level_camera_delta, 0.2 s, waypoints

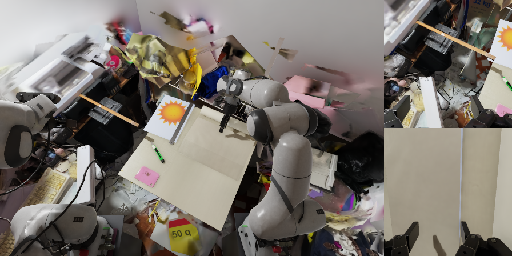R 206 1055 651, -22 85 -48, 39 53 75, 65. L -493 716 453, -2 88 48, 100 2 0, 88. Camera 1116, 2 85 53, 100 -2 0

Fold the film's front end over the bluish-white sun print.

R499500496499500500499 L500500500500500500501
